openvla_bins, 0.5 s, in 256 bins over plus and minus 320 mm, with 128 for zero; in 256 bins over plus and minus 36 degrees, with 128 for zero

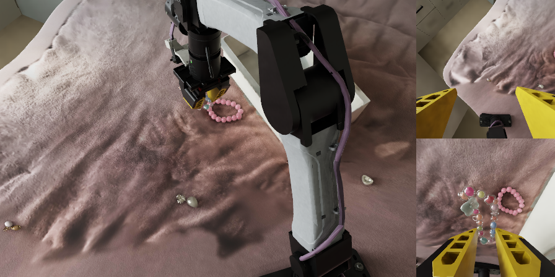R -7 -79 801, -1 58 81, 84 -43 32, 27. L -379 -27 490, -17 13 98, 96 -22 19, 94. Camera 706, 1 -59 -81

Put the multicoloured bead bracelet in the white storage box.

173 99 132 166 139 123 58 128 128 128 128 128 128 255
